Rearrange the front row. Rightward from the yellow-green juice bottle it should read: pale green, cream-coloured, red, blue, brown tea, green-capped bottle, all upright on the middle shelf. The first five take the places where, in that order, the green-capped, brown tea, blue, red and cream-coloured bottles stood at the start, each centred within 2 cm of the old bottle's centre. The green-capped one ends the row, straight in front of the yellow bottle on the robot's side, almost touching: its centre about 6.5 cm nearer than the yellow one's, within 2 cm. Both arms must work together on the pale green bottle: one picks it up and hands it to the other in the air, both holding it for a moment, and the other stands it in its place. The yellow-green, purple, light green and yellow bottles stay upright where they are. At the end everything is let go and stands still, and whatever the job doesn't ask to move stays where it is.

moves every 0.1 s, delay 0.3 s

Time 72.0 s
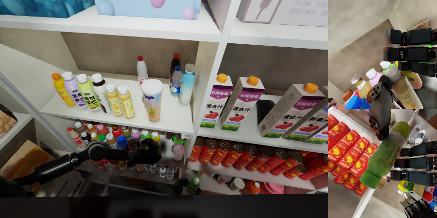C547 R544716305549510587587506450027e606628214 L475689358478506597598497522000e377637282 E500548

hold
hold
hold
L507502498500503500500e503499505
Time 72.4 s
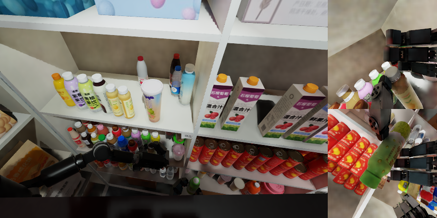C547 R544716305549510587587506450027e606628214 L485685352487507599599494513000e383638281 E500548

L523507494500509500500e510496516
L538512492499515501500e518492529
L543513493499518501500e524488537
L539511497500518501500e524485538
L529508502501513501500e521484533
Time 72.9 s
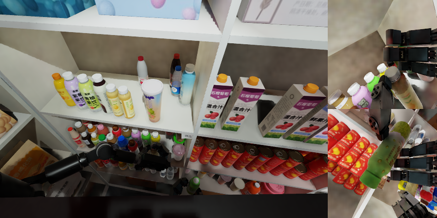C547 R544716305549510587587506450027e606628214 L491688351497507600600495504000e385637286 E500548

L516505503500507501500e513489521
L506502503e506495508
hold
hold
